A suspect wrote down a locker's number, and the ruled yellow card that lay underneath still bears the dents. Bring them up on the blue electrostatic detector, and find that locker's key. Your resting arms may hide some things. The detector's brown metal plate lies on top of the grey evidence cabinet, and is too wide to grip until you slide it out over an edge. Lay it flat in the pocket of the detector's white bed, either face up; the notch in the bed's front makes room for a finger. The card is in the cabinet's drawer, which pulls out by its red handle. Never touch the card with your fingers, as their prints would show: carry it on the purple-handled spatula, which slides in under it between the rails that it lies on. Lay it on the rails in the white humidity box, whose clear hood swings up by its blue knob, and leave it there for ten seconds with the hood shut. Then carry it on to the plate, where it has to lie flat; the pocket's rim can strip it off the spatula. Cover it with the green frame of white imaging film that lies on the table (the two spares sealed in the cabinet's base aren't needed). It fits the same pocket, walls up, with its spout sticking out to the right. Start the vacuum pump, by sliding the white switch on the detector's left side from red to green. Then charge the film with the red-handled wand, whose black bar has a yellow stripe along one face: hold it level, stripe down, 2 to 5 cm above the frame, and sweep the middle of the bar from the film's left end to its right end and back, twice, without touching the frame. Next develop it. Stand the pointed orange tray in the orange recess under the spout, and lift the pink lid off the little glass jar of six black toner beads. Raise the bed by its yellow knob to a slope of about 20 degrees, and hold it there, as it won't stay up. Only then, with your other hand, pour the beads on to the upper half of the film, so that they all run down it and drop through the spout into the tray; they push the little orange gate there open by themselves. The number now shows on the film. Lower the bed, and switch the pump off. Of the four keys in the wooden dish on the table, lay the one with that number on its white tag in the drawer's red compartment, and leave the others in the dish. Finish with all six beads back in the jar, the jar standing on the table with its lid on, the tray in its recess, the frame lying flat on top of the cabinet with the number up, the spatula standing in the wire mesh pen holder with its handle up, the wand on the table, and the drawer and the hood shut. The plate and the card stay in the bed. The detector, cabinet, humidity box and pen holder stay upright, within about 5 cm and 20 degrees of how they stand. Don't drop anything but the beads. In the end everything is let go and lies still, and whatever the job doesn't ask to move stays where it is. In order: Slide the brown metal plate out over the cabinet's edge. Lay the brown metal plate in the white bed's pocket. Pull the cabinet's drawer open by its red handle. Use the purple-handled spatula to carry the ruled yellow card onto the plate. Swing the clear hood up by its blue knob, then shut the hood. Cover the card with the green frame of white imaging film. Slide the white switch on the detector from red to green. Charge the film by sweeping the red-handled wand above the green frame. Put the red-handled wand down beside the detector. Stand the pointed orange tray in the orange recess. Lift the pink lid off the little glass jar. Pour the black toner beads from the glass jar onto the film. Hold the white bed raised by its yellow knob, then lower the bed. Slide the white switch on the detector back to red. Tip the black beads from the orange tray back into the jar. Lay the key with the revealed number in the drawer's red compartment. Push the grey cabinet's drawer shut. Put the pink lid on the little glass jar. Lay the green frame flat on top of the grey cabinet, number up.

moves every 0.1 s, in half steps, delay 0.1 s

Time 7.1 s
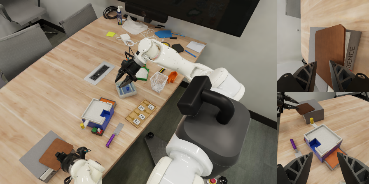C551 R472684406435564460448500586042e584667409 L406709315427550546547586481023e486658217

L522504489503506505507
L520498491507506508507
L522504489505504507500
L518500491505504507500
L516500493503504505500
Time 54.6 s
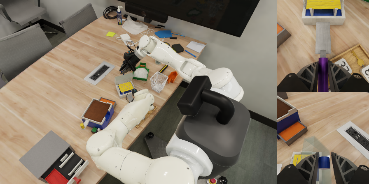C551 R472706453432570479465494594020e573662412 L494728400482586547593500536016e469656304

hold
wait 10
R511508473502500501500
R523514446506498502500
R519514454
R519524454503498500500
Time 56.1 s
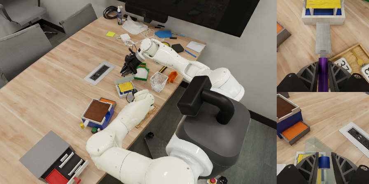C551 R474706447431570481465491593020e579665411 L494728400482586547593500536016e468656303

R521530445504500501500
R518528455
R516532464502500501500
R512530469504502501500
R513534464503500500500
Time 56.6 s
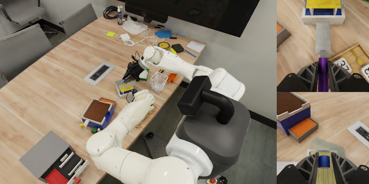C551 R478712437430570484465487593020e588669407 L494728400482586547593500536016e468656303

R507518482
R505514491503500503500
R503514493
R505516491
R502512494503502503500
